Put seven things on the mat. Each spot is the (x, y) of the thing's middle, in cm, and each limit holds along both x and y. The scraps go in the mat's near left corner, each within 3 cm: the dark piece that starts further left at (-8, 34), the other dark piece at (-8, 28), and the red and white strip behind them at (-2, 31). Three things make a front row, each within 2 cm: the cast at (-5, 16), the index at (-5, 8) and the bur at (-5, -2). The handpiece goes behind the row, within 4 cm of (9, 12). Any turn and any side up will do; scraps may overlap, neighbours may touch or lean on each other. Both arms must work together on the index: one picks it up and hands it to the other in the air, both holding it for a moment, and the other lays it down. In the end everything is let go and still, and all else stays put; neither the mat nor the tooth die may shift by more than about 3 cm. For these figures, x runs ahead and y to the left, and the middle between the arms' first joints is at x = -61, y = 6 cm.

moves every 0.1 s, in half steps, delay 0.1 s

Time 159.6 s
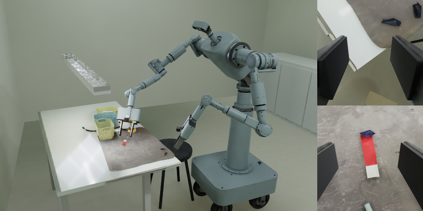C520 R448702667488575435401498517065e507624788 L529692614453588507515500599046e645656595

R502508500
hold
hold
hold
R494514497500502500469
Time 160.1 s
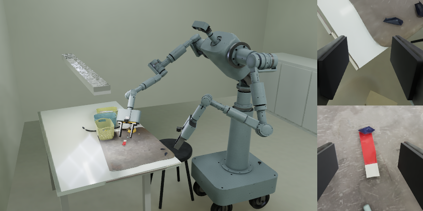C520 R448704667488575435401498517065e508624786 L529691613453588507515500599046e645656595

R490528497502504500469
R496528496502504498487
R502526498
R502518498
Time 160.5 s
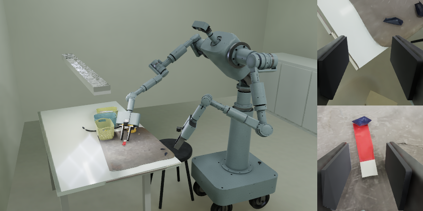C520 R447710667487576436402499519036e510622781 L529691613453588507515500599046e645656595

R502514500
R502508500500500500475
R500504500500500500475
R498502500500500500491
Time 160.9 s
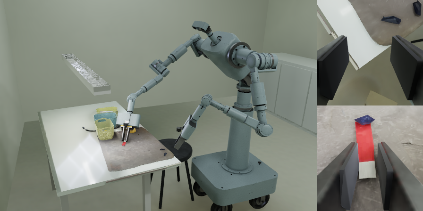C520 R447711665487575435402500519019e511621778 L529691613453588507515500599046e645656595

R500502500500500500494
R500502500500500500494
R500502502500500500494
R500502502500500500504
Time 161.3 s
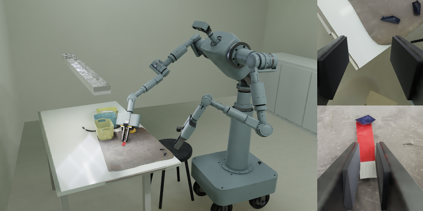C520 R447711665487575435402500519016e512620777 L529691613453588507515500599046e645656595

hold
hold
hold
R500484500
R500468500
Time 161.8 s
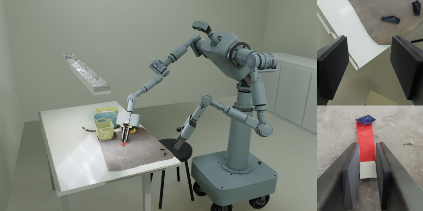C520 R447710665487575435402500519016e511621778 L529691613453588507515500599046e645656595

R498448502
R498430502
R496444502
R498462500
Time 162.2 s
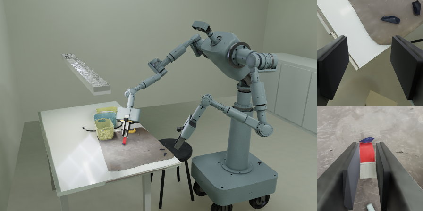C520 R447700666487575435402500519016e507622786 L529691613453588507515500599046e645656595

R500482500
hold
hold
hold
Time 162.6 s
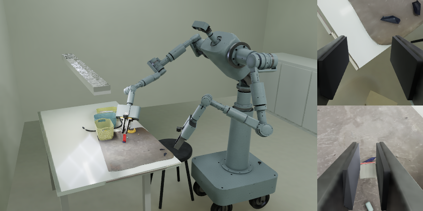C520 R447696666487575435402499519016e506622788 L529691613453588507515500599046e645656595

hold
R515500486
R529500473498500500500
R555496450494498501500
R575496434494498501500
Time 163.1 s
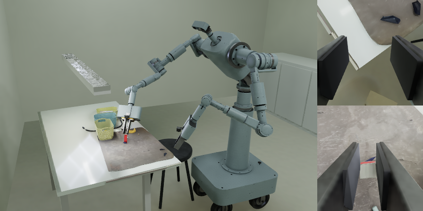C520 R451696662486574434402499520016e507622787 L529691613453588507515500599046e645656595

R589496424494500503500
R594496418492500503500
R598496417492498501500
R598496417492498501500
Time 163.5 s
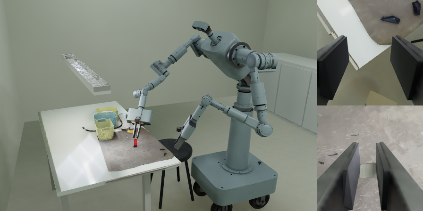C520 R469695646485571431402499520016e513625780 L529691613453588507515500599046e645656595

R596494417492498501500
R594494420492500501500
R574510444
R557526470502498500500
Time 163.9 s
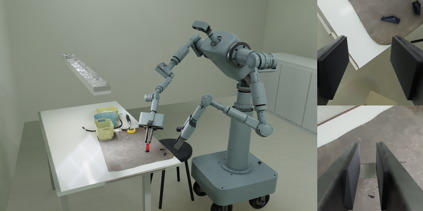C520 R489694628485566426402499519016e522626770 L529691613453588507515500599046e645656595

R532550503508498497500
R519568526510500497500
R512554533512500497500
R507536531512500497500
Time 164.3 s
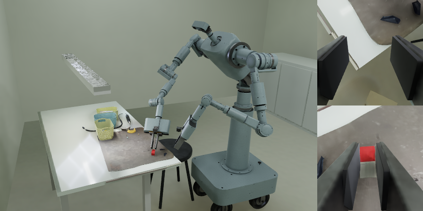C520 R496705630487570430402500519016e527627767 L529691613453588507515500599046e645656595

R502520522508500499500
R503512514508500499500
R501506506504500500515
R500502500500500500515
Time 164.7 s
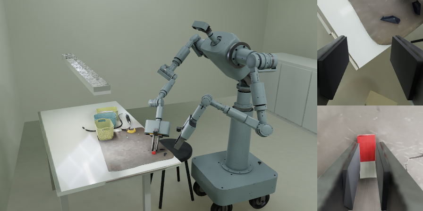C520 R496710634487575435402500519021e527628768 L529691613453588507515500599046e645656595

hold
hold
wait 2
R500480500
R500460500
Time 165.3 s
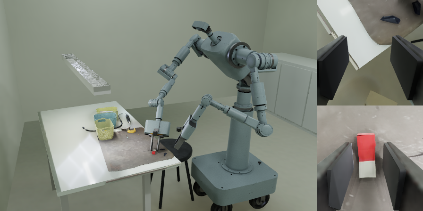C520 R497710635487575436402500519031e526628768 L529691613453588507515500599046e645656595

R491446513500496502540
R483438526502492502540
R462462558506482501539
R449484584508474503519
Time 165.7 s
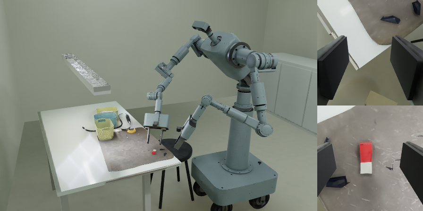C520 R495699639491576436401499513076e519627775 L529691613453588507515500599046e645656595

R437496603510470503500
R433498610510468503500
R431496612510468501500
R432500614512468501500
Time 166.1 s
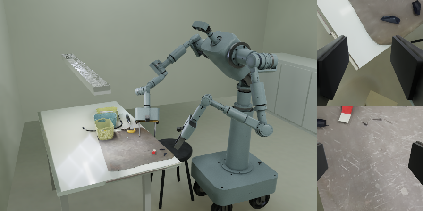C520 R483698661505581442401497488088e508626789 L529691613453588507515500599046e645656595

R431498610512468503500
R431498610510468503500
R433496610510470503500
R433496610510468503500
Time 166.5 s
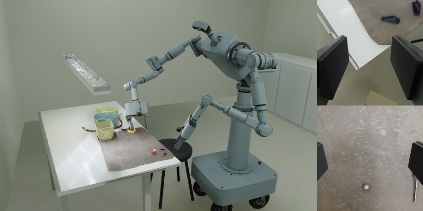C520 R469698686517587453408497462088e501620796 L529691613453588507515500599046e645656595

R443502590508474501500
R455506573508480501500
R473516545506488501500
R488526517502496500500
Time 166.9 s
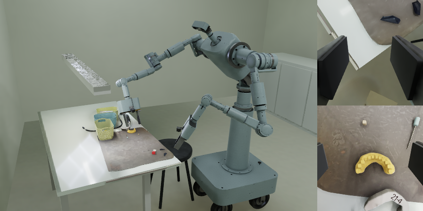C520 R458700705524590463416500445088e497614797 L529691613453588507515500599046e645656595

R497522506
R500516500
R500508500
hold
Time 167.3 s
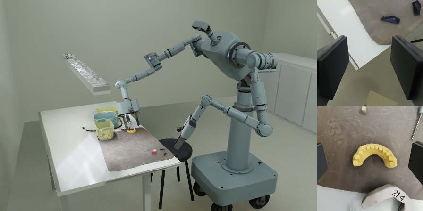C520 R457704706524590464417500444088e498613795 L529691613453588507515500599046e645656595

hold
hold
R493512493500502500494
R487524487500506502494
R495526490
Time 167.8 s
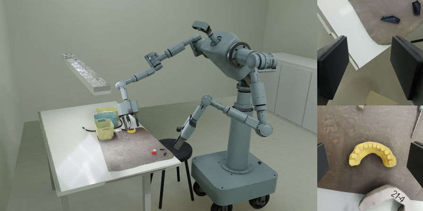C520 R456706706524590464417500445084e499613792 L529691613453588507515500599046e645656595

R500526496
R502520498
R502512498
R500508500500500500473e506486477
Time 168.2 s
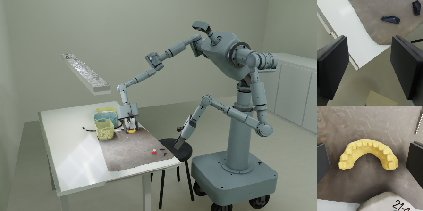C520 R455711705523590463416499446083e501611786 L529691613453588507515500599046e645656595

R502502498500500498473e504488481
R498502502502498500490
R502498496500500500494
R500498498500500500494e497512512
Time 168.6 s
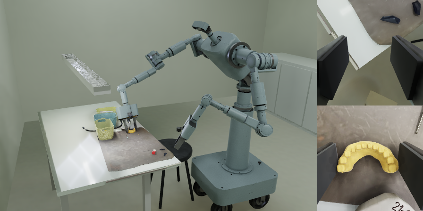C520 R455711705523590464416499445062e502608782 L529691613453588507515500599046e645656595

R500500500500500500494e497514514
R500502500498502498504
hold
hold
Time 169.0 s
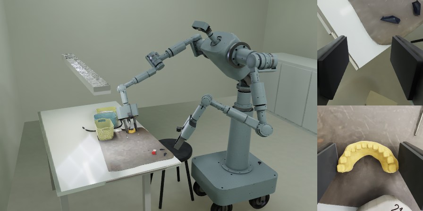C520 R455711704523590463416499446062e502609783 L529691613453588507515500599046e645656595

hold
hold
hold
hold
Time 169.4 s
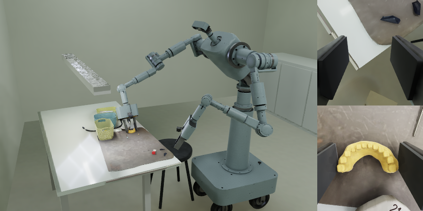C520 R455711704523590463416499446062e502609783 L529691613453588507515500599046e645656595

hold
hold
R500478502
R500456500
R498458502
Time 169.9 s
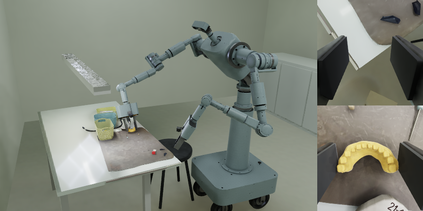C520 R455707704523590462416499446062e501612787 L529691613453588507515500599046e645656595

R498458502
R498478502
R498496502
hold
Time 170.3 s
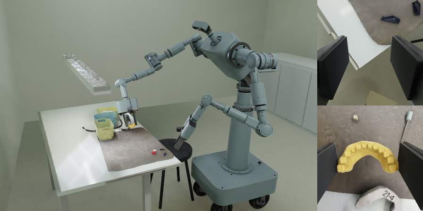C520 R455701704523590462416499446062e498613793 L529691613453588507515500599046e645656595

hold
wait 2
R512500485
R527498471
R551496446
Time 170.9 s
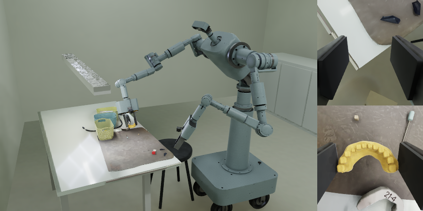C520 R456701703523590463416499446062e499614793 L529691613453588507515500599046e645656595

R569496428
R581496415
R585496411
R587494410
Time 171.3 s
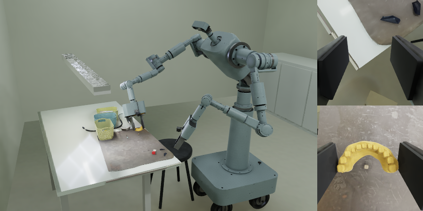C520 R471700687523590462415499447062e503616787 L529691613453588507515500599046e645656595

R587496410
R571516426
R556536444
R533542468
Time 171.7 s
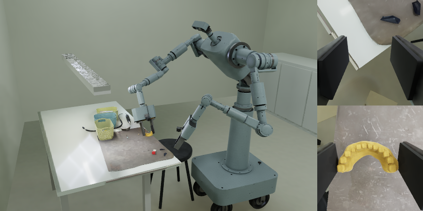C520 R488702669523590462416499446062e511616775 L529691613453588507515500599046e645656595

R517540486
R508530495
R504520500
R502510498500500500515
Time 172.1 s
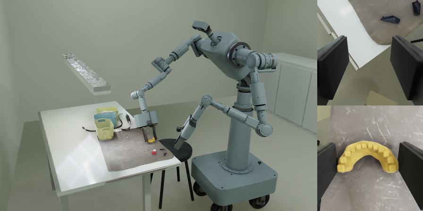C520 R491710667523590463416499446062e516615768 L529691613453588507515500599046e645656595

R500504498500500500515
R500500500500500500505
hold
hold
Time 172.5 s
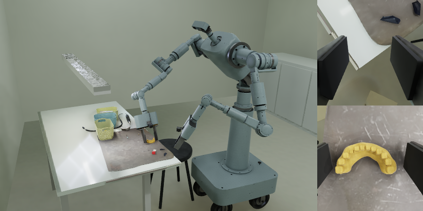C520 R490711666523590462416499446077e517614767 L529691613453588507515500599046e645656595

hold
hold
R500480500
R502460498
R483448506500504500487
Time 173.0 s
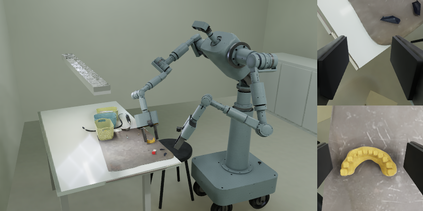C520 R491708666523590462416499446077e515615769 L529691613453588507515500599046e645656595

R465442512500510500487
R428464522498522500495
R401488531496530500500
R383498538496536500500
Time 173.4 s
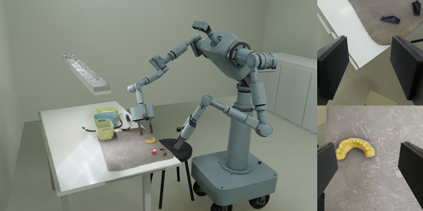C520 R481699669519589459410499456065e509614776 L529691613453588507515500599046e645656595

R378500541496540498500
R395504535496534498500
R413508529498528498500
R448518518500516498500
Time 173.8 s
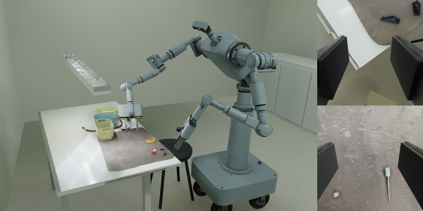C520 R456700678507588453402499482065e505613780 L529691613453588507515500599046e645656595

R479524506498506500500e510492479
R496520500e509500487
R500518500
R500510502
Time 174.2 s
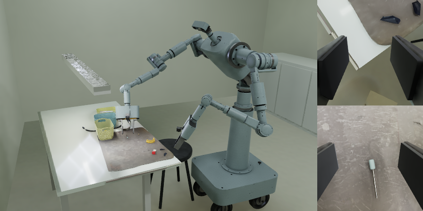C520 R451705679505587452401499488065e506610777 L529691613453588507515500599046e645656595

hold
hold
hold
hold
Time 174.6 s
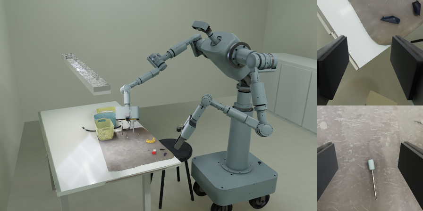C520 R451705679505587451401499488065e507609775 L529691613453588507515500599046e645656595

R496510498502512500460
R492520497502522500460
R496526498500512500478
R500530502500504500495
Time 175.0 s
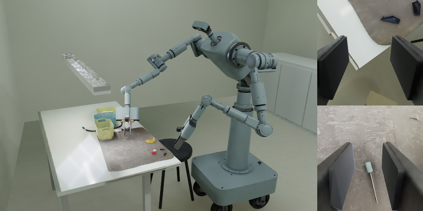C520 R450707678501588452400499497028e507611776 L529691613453588507515500599046e645656595

R500520500
R502512498
R502506498500500500480
R502504498500498500480
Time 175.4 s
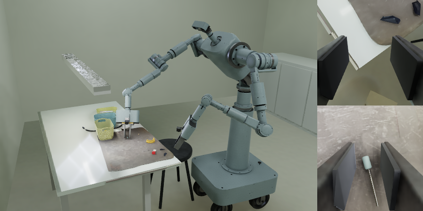C520 R450711679500588452400499499017e509609772 L529691613453588507515500599046e645656595

hold
hold
hold
hold
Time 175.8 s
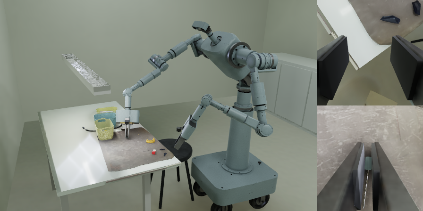C520 R450711678499588452400498498006e509608772 L529691613453588507515500599046e645656595

hold
hold
hold
hold
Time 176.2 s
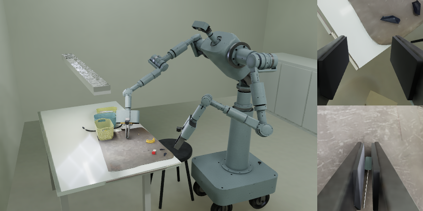C520 R450711678500588452400499498006e509608771 L529691613453588507515500599046e645656595

R498500500500500498505
hold
hold
hold
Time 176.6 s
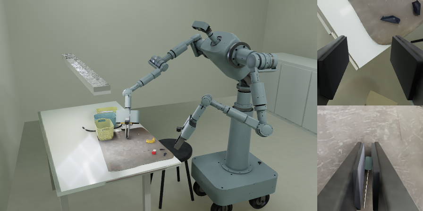C520 R450711678500587451400499498006e509609772 L529691613453588507515500599046e645656595

hold
hold
hold
R500478500
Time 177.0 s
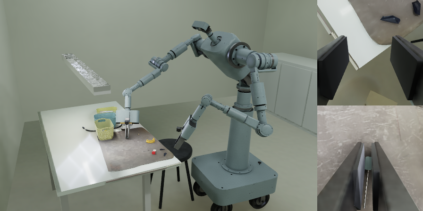C520 R450711678500587451400499498006e509607771 L529691613453588507515500599046e645656595

R498456500
R496452500e485568572
R506450495e482634611
R500466498e468656632
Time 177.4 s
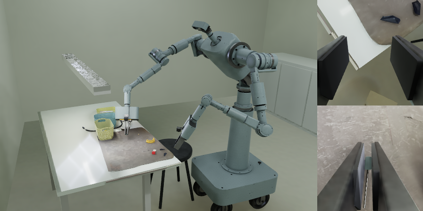C520 R450705679501587451400501500006e511597765 L529691613453588507515500599046e645656595

R491468493501498506500e446652651
R495476488501496506500e427640663
R507492493500496504500e417620664
R522506496e418598654
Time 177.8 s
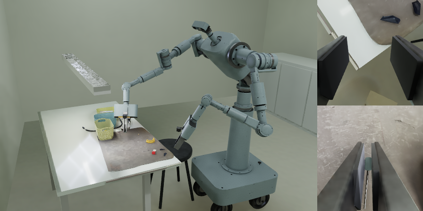C520 R446701679499587451400500501006e516605763 L529691613453588507515500599046e645656595

R528510497e420574641
R533512492e423546627
R521520506e424522615
R511514507e423512611
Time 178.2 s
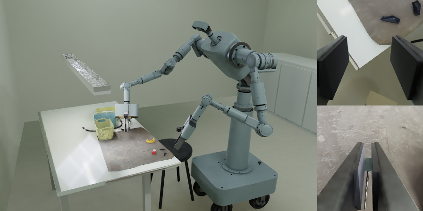C520 R449700677501587452400499497006e516614767 L529691613453588507515500599046e645656595

R511510505e421510611
R511510505e421510611
R507506505e421508611
R505506506e421508611
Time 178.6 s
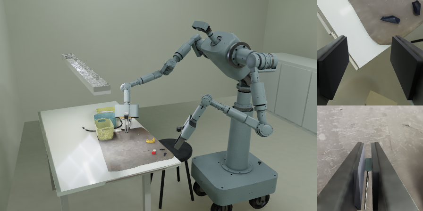C520 R449701677501587451400500498006e516615767 L529691613453588507515500599046e645656595

R503504506e419508611
R501504506e419508611
R501502506e419506611
R502502504e419506611
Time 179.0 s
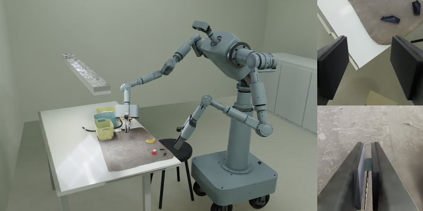C520 R450701678501587451400500498006e515614768 L529691613453588507515500599046e645656595

Re419506611
Re419506611
R493494495500500500500
R489490491
R487484491
R483484492
